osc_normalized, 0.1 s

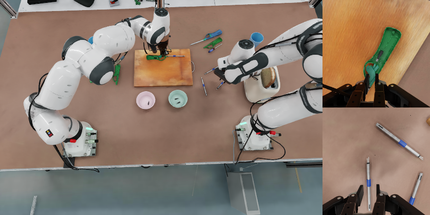R 313 -391 46, -1 0 -100, 69 72 0, 30. L 522 1 55, 0 0 -100, 90 44 0, 16. Camera -230 25 1098, 33 0 -94, -4 -100 -1

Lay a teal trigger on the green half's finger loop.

[0.000, 0.000, 0.000, 0.000, 0.000, 0.000, 0.32, 0.002, 0.009, -0.024, 0.000, 0.000, 0.000, 1.00]
